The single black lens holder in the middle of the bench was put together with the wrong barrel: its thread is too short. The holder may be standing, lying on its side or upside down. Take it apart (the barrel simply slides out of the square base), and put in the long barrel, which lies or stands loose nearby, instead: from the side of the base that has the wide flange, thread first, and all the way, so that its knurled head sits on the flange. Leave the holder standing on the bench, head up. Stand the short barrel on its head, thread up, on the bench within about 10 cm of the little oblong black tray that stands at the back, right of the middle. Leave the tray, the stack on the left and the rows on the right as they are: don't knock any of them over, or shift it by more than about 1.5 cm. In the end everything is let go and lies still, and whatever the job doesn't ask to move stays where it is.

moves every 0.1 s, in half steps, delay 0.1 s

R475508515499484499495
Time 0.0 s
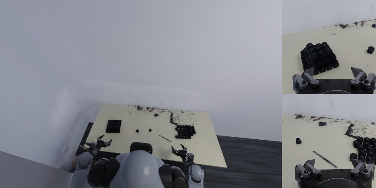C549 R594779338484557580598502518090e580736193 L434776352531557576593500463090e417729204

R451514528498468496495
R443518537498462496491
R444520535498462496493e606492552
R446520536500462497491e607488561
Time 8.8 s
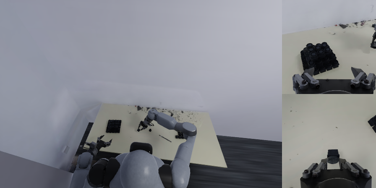C549 R506804383458590489420469552028e603707337 L434776352531557576593500463090e417729204

R503496491528478494500
R500496492528478494500e517498488
R501494493528478494500e518500487
R500494492528478494500
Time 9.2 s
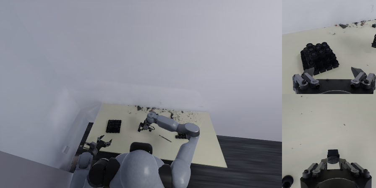C549 R508804383464593503412464531028e607705335 L434776352531557576593500463090e417729204

R500496492530478495500
R501496490530478495500
R504498490528478494500
R501496490528478494500
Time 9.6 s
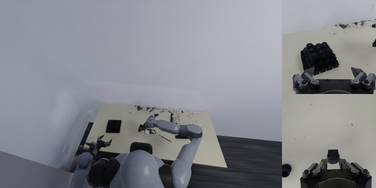C549 R509803383466592518407464509028e610704332 L434776352531557576593500463090e417729204

R503498491528478494500
R501498490528478494500
R503498491528478494500e517506486
R503498491528478494500e518510484
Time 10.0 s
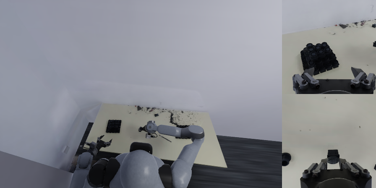C549 R509803383467588533406470486028e613703330 L434776352531557576593500463090e417729204

R503500489527478495500
R501500487525478494500
R505502489527480492500
R503500489528478494500
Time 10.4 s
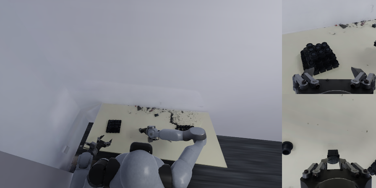C549 R510802383465581546408480465028e616704327 L434776352531557576593500463090e417729204

R504502487527478495500
R504502490527478495500
R504508490525480494500
R505512489523482494500
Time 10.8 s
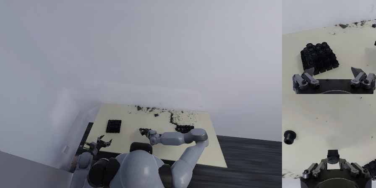C549 R511801382459571557415493448028e618704325 L434776352531557576593500463090e417729204

R504522490511490497500e505520489
R504526493e503522491
R503522500
R500514503
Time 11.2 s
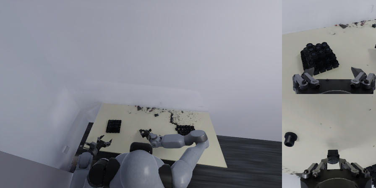C549 R512805381457568560418499442028e619707324 L434776352531557576593500463090e417729204

R499512501
R500514500501498499500
R500514500
R501514499
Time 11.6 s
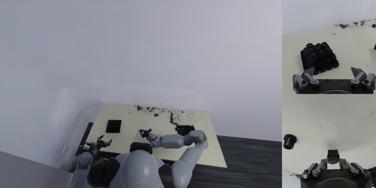C549 R511808381457568560419500442028e618708324 L434776352531557576593500463090e417729204

R500510500
R500506500
hold
hold
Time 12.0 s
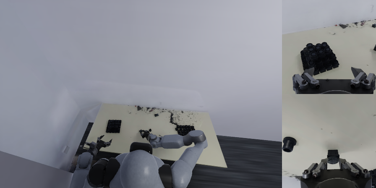C549 R511809381457568560419500442028e618709324 L434776352531557576593500463090e417729204

hold
R501506499
R501510499
R501510499
R500508500
R500508500
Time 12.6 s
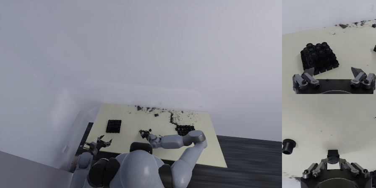C549 R512810381457568560419500442028e618709324 L434776352531557576593500463090e417729204

R501510499
R500500500
R500500500500500500500
hold
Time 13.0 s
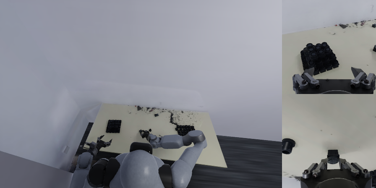C549 R511811381457567560419500442028e617710325 L434776352531557576593500463090e417729204

hold
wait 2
R500500500500500500522 L527508509493498502491
R500500500500500500522 L553516520485496505491
R500500500500500500517 L574508527486498503493e416510564
